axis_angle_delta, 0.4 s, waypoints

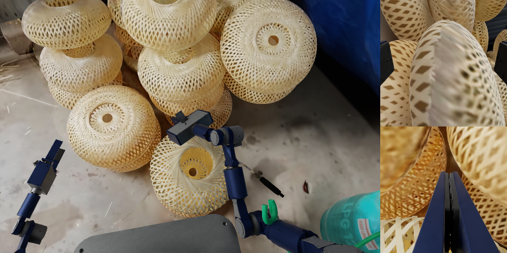R 602 -126 286, 58 32 -75, 47 -88 -1, 0. L 572 335 231, 91 -40 -10, 0 -23 97, 86. Camera 160 -29 1270, 38 -14 -91, -17 -98 8

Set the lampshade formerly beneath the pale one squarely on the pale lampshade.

right position: 2.0 2.2 -2.2; rotation: -0.06 0.76 0.65 0.2
left position: 3.5 0.7 -0.5; rotation: -0.41 -0.44 0.80 1.3; gripper: 8.6
